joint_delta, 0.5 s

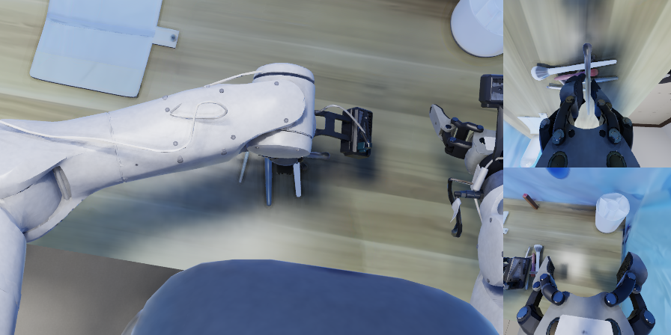R joints -89 -80 93 -126 -76 -4 63, 455 -239 205, 80 14 -58, 16 -99 -2, 121. L joints 26 -76 -10 -81 36 -19 -77, 376 0 68, 1 -10 -100, -99 -11 0, 8. Camera 188 26 1030, 16 3 -99, 18 -98 0

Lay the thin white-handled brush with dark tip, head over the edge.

L462598607338588188634492
